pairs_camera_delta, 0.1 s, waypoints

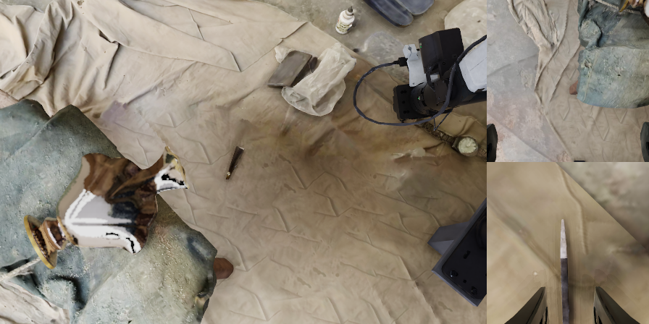R 336 -119 907, -5 0 100, 99 -14 5, 33. L -176 276 340, -35 -8 93, 64 -75 17, 98. Camera 888, 0 -23 -97

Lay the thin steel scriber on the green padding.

R: position x=-2 y=+4 z=+7 rotation rx=-0.2 ry=+0.1 rz=-1.0 grip=-1 | L: position x=+0 y=+0 z=+0
